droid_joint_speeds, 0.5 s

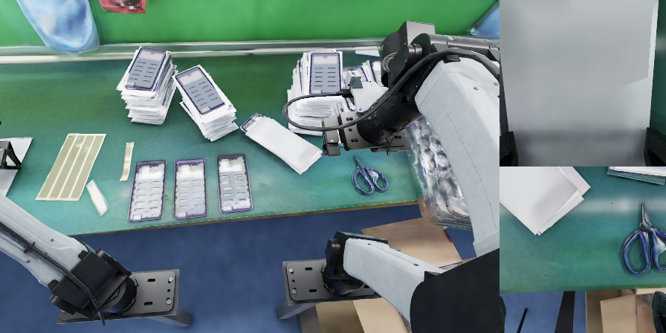R joints -12 62 59 -70 -4 -14, 209 -242 164, 29 1 -96, 5 -100 0, 98. L joints 52 127 96 -50 10 50, 304 553 18, 24 1 -97, 3 -100 0, 84. Camera -91 -5 562, 55 -8 -83, -8 -100 4

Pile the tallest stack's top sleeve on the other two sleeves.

[0.00, 0.00, 0.00, 0.00, 0.00, 0.00, 0.00, 0.00, 0.01, 0.01, 0.00, 0.00, 0.01, 0.00]
